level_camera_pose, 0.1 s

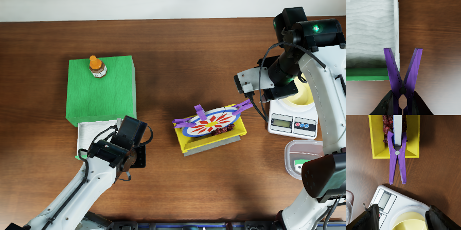R 224 683 320, -16 99 1, -26 -5 96, 40. L -134 837 191, -2 97 26, 100 0 5, 18. Camera 906, -1 94 35, 100 1 0
R556671330484599501474495596040 L467709298498597526600500505018

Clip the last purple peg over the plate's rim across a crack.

L482712292494596527597500524013
